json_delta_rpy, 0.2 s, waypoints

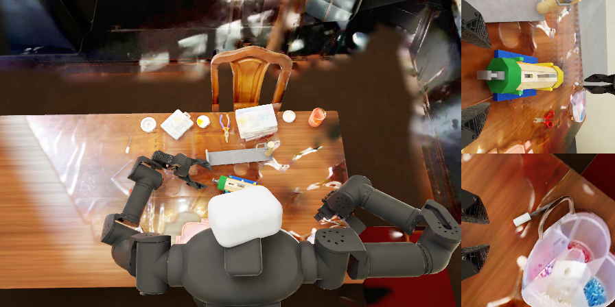R 177 -369 70, -4 -1 -100, -64 77 2, 27. L 345 115 90, -24 -83 -50, -96 28 0, 74. Camera 28 25 1325, 33 0 -94, -2 -100 0

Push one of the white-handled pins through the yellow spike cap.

{"right": {"position": {"x": -10.7, "y": -31.7, "z": -10.0}, "rotation": {"roll": -6.1, "pitch": 5.4, "yaw": 23.4}}, "left": {"position": {"x": -0.1, "y": -0.2, "z": 0.0}, "rotation": {"roll": -0.2, "pitch": 0.0, "yaw": 0.0}, "grip": 0.81}}
